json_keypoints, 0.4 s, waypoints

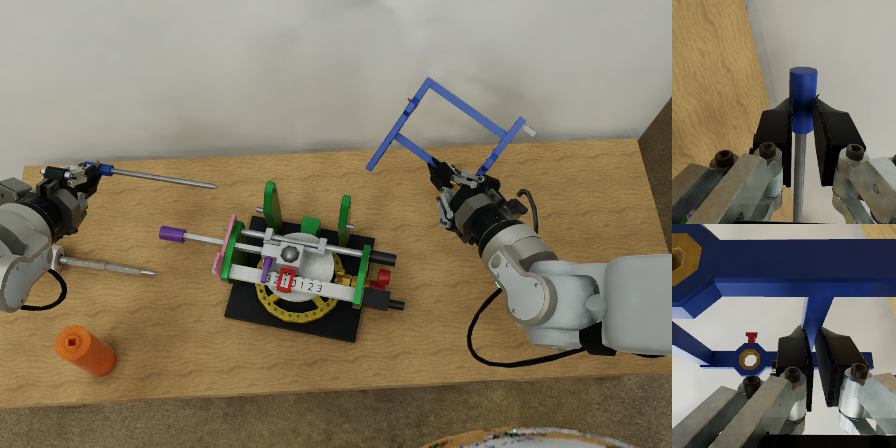R 585 -126 389, 87 32 -37, -49 55 -68, 10. L 593 355 407, 76 -18 -63, 61 -15 78, 16. Camera 129 45 1214, 41 -3 -91, -6 -100 0
{"right": {"points": [480.6, -163.8, 433.6, 592.7, -133.9, 399.5, 578.1, -117.5, 379.0]}, "left": {"points": [502.7, 376.1, 482.3, 604.3, 352.1, 420.4, 582.5, 357.5, 392.8]}}

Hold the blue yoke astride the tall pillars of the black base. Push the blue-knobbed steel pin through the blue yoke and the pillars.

{"right": {"points": [472.8, -57.5, 478.9, 579.8, -6.3, 458.4, 572.4, -2.0, 440.3]}, "left": {"points": [510.2, 335.8, 434.7, 614.5, 306.3, 382.2, 604.7, 309.0, 365.0]}}
